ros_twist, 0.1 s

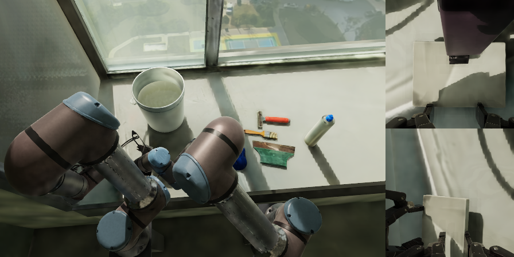R 291 340 46, 12 60 -79, -17 -78 -61, 28. L 315 427 37, 0 0 -100, -97 25 0, 61. Camera -93 43 1121, 48 -2 -88, -7 -100 -2

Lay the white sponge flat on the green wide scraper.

right_twist: {linear: {x: 0.003, y: -0.050, z: 0.031}, angular: {x: 0.00, y: 0.00, z: 0.00}}
right_gripper: {position: 0.028}
left_twist: {linear: {x: -0.001, y: -0.051, z: 0.032}, angular: {x: 0.00, y: 0.00, z: 0.00}}
left_gripper: {position: 0.060}
